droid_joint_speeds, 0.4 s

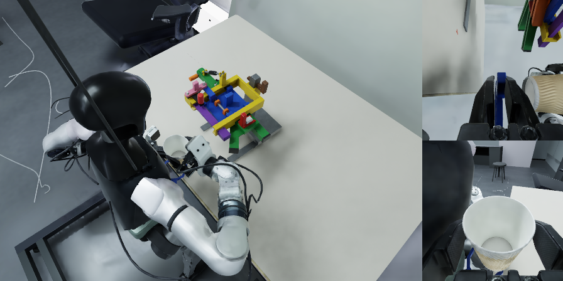R joints -45 -97 52 -41 75 -15 51, 127 -29 202, -23 96 -18, 97 23 0, 67. L joints 36 37 -19 -38 -95 18 -20, 139 30 86, 67 -75 0, -1 0 100, 10. Camera -35 -357 824, 34 40 -85, 76 -65 0

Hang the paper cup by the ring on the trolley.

[-0.09, 0.11, -0.01, -0.04, -0.06, 0.15, 0.02, 0.21, 0.00, 0.00, 0.00, 0.00, 0.00, 0.00, 0.00, 1.00]
